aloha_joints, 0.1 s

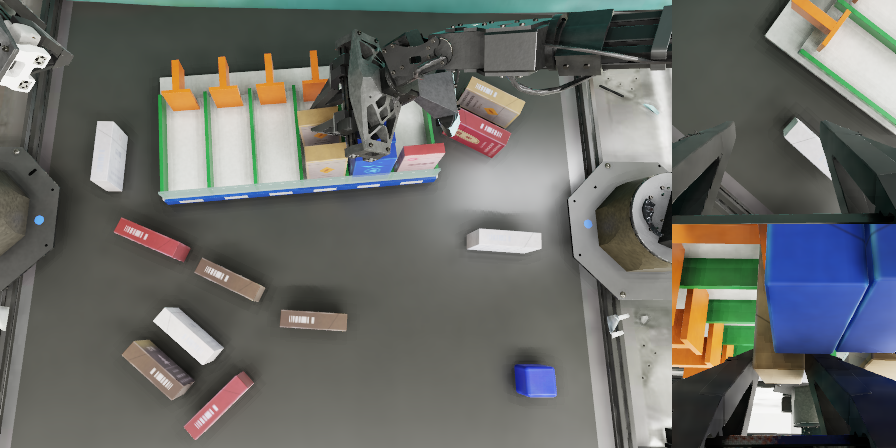R joints -22 11 25 42 23 117, 128 -1 104, -4 62 -78, -100 -9 -3, 19. L joints 44 -43 46 -1 60 2, 161 298 216, 31 -32 -90, -73 -69 0, 42. Camera -137 -3 677, 21 -3 -98, 1 -100 4
[0.777, -0.743, 0.810, -0.020, 1.039, 0.034, 0.75, -0.391, 0.197, 0.434, 0.738, 0.410, 2.049, 0.34]

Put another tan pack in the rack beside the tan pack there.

[0.777, -0.743, 0.810, -0.020, 1.039, 0.034, 0.76, -0.388, 0.193, 0.444, 0.745, 0.399, 2.043, 0.12]
